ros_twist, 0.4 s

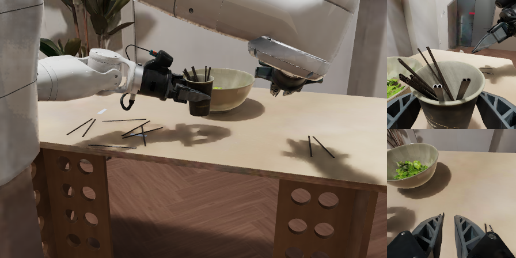R 525 -392 118, 72 23 -65, 25 -97 -7, 15. L 512 -198 104, 44 -86 -25, -89 -46 0, 63. Camera -513 -510 450, 88 29 -38, 31 -95 0

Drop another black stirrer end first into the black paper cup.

right_twist: {linear: {x: -0.001, y: -0.108, z: -0.090}, angular: {x: -0.19, y: 0.47, z: -0.15}}
right_gripper: {position: 0.016}
left_twist: {linear: {x: 0.000, y: 0.000, z: 0.000}, angular: {x: 0.00, y: 0.00, z: 0.00}}
left_gripper: {position: 0.056}
